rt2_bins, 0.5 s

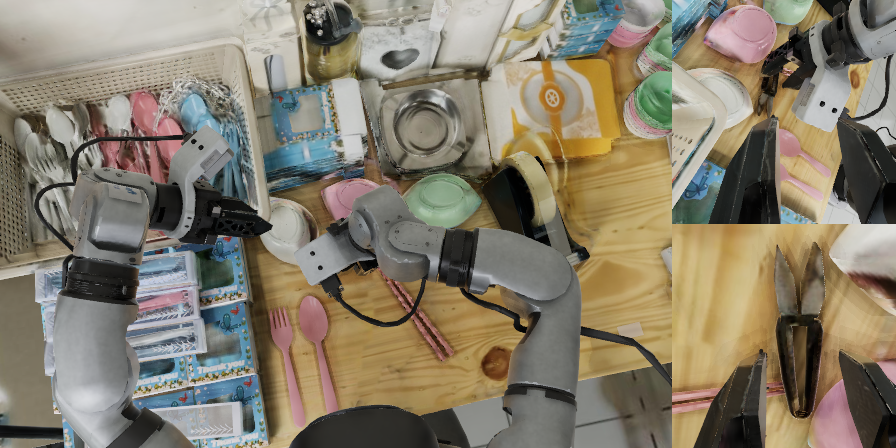R 293 -34 21, 0 16 -99, 95 32 5, 40. L 320 76 175, -8 -77 -64, -67 -43 60, 32. Camera 106 23 907, 25 -5 -97, -18 -98 0

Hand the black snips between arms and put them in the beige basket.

0 129 127 120 129 129 125 123 128 128 128 128 128 128 154
